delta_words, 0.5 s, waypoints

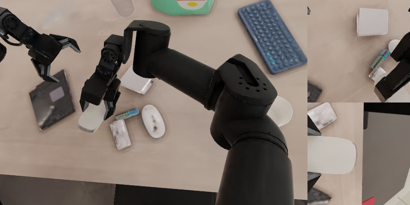R -296 576 153, -51 66 -55, -86 -39 33, 57. L -388 563 297, 26 95 -18, -54 -1 -84, 106. Camera 717, -20 94 28, 98 20 0

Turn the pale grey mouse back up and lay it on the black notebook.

R right 41 up 16 away 114 tipnear 41 cw 41 tipleft 12 close 41 L right 0 tipaway 0 open 1
